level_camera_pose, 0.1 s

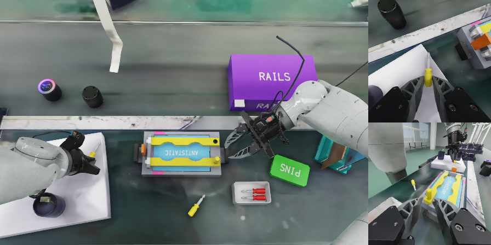R 139 769 231, -78 46 -42, -47 1 88, 27. L -272 791 212, 13 94 31, 92 0 -39, 14. Camera 859, 1 92 38, 100 -1 0
R535692308422546458453501588027 L432698303513594531592500461014

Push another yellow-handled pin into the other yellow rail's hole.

R538689308431566472466504594028 L433690304514596525585501447000
